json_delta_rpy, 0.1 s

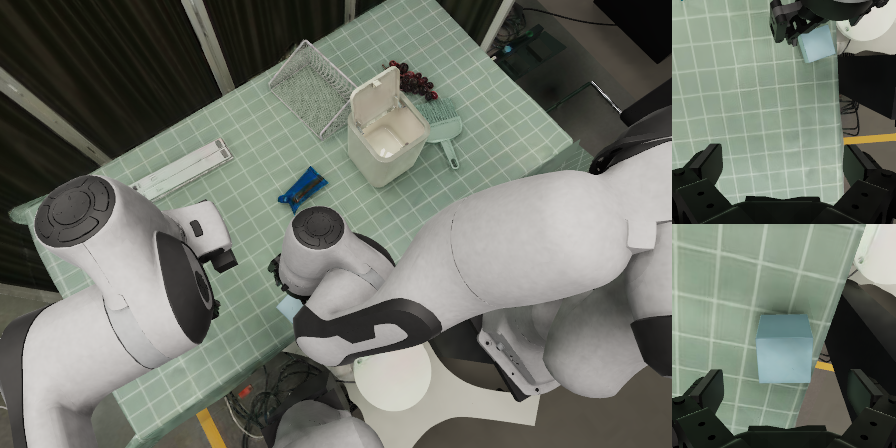R 256 147 104, -9 24 -97, -95 -32 0, 85. L 322 259 304, -4 0 -100, -100 0 4, 85. Camera 141 113 964, 24 -12 -96, -47 -89 0

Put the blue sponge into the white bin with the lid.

{"right": {"position": {"x": -0.7, "y": 2.0, "z": -10.5}}}
